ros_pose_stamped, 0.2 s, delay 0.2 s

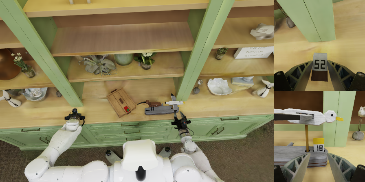R 449 -336 55, 98 1 -18, 1 -100 0, 38. L 505 490 59, 68 26 -69, 7 -96 -29, 29. Camera -85 4 1265, 54 -2 -84, -7 -100 -2
right_pose: {position: {x: 0.4487, y: -0.3360, z: 0.0555}, orientation: {x: -0.768, y: -0.003, z: -0.640, w: 0.005}}
right_gripper: {position: 0.0385}
left_pose: {position: {x: 0.5051, y: 0.4903, z: 0.0590}, orientation: {x: -0.918, y: 0.020, z: -0.367, w: 0.148}}
left_gripper: {position: 0.0291}

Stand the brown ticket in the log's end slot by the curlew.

right_pose: {position: {x: 0.4488, y: -0.3359, z: 0.0557}, orientation: {x: -0.768, y: -0.003, z: -0.641, w: 0.005}}
left_pose: {position: {x: 0.4961, y: 0.4414, z: 0.0679}, orientation: {x: -0.888, y: 0.161, z: -0.383, w: 0.196}}
left_gripper: {position: 0.0000}
